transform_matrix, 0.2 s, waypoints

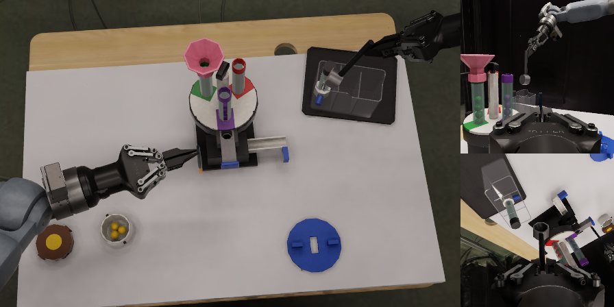R 638 -221 257, 16 74 -65, -82 47 32, 9. L 505 84 179, 28 -95 -10, -96 -29 1, 5. Camera 175 44 1147, 32 -2 -95, -7 -100 0
right matrix: -0.543 -0.823 0.165 0.638 -0.482 0.467 0.741 -0.221 -0.687 0.323 -0.651 0.257; gripper: 0.009
left matrix: 0.033 -0.958 0.283 0.505 -0.092 -0.285 -0.954 0.084 0.995 0.006 -0.097 0.179; gripper: 0.005

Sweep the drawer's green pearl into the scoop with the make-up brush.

right matrix: -0.450 -0.881 0.148 0.640 -0.593 0.418 0.688 -0.240 -0.668 0.222 -0.711 0.250; gripper: 0.000
left matrix: 0.033 -0.959 0.283 0.505 -0.092 -0.285 -0.954 0.084 0.995 0.006 -0.097 0.179; gripper: 0.000
